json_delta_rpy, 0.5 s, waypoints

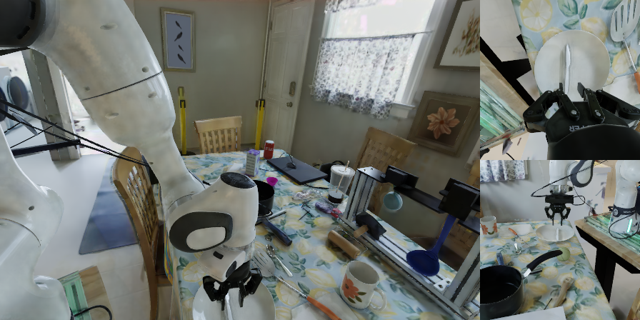R 354 -126 73, 1 -1 -100, 88 -47 1, 42. Camera 87 -411 626, 62 68 -40, 76 -65 7

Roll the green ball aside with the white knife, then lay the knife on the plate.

{"arm": {"position": {"x": -1.5, "y": 2.8, "z": -48.7}, "rotation": {"roll": 0.6, "pitch": 0.6, "yaw": -0.1}}}
